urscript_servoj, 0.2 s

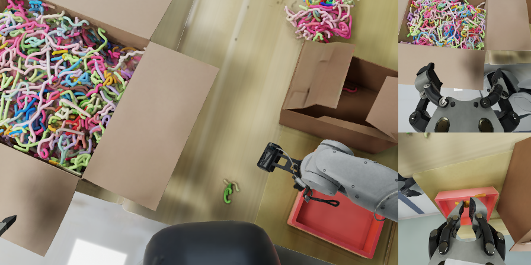R joints 26 -26 -41 -121 -12 -1 63, 320 -266 129, 6 2 -100, 86 -50 4, 11. L joints 122 -65 -164 -129 -3 -40 -82, 247 455 331, 75 -29 -60, -35 -94 2, 121. Camera 186 4 1259, 22 -1 -98, -2 -100 0
servoj([0.4512, -0.4580, -0.7159, -2.1127, -0.2046, -0.0105, 1.1031]) # right
rq_move(231) # right
servoj([2.1250, -1.1340, -2.8692, -2.2443, -0.0503, -0.6899, -1.4264]) # left
rq_move(0) # left

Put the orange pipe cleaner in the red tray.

servoj([0.4891, -0.2163, -0.7839, -2.1198, -0.3310, -0.1765, 1.1081]) # right
rq_move(255) # right
